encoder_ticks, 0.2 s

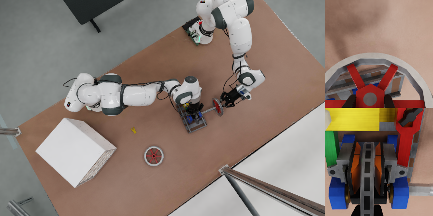R joints 34 41 27 -87 -57 126 -83, 511 39 157, 48 -8 -87, 18 98 1, 13. L joints -44 28 31 -119 -83 122 -27, 557 240 119, 5 -74 -67, 95 -18 27, 31. Camera 547 -258 1466, -16 9 -98, 56 83 -1
2432,2510,2352,1062,1405,3476,1103,13,1547,2362,2403,691,1105,3435,1745,31

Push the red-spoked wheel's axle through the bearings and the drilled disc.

2432,2510,2352,1062,1405,3476,1103,0,1540,2363,2398,693,1097,3444,1731,0
